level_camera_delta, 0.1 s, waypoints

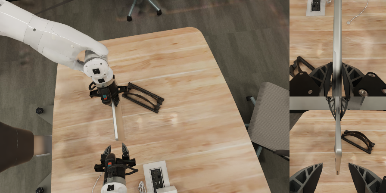R -111 729 -35, -10 71 70, 99 0 15, 49. L -132 746 148, 8 91 -41, -99 1 -15, 14. Camera 971, 1 97 24, 100 -1 0

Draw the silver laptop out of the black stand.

R500500500500500500501 L496503499500500501486
